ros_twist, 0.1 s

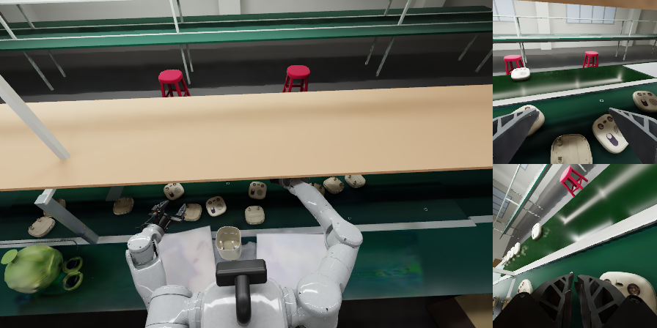R 662 -128 165, 65 59 -49, 4 -67 -74, 7. L 458 301 240, 92 -28 -29, -29 -96 2, 79. Camera -105 -14 1142, 66 -2 -75, -5 -100 -2

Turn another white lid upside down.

right_twist: {linear: {x: -0.052, y: -0.041, z: -0.060}, angular: {x: 0.12, y: 0.02, z: 0.09}}
right_gripper: {position: 0.047}
left_twist: {linear: {x: 0.000, y: 0.000, z: 0.000}, angular: {x: 0.00, y: 0.00, z: 0.00}}
left_gripper: {position: 0.079}
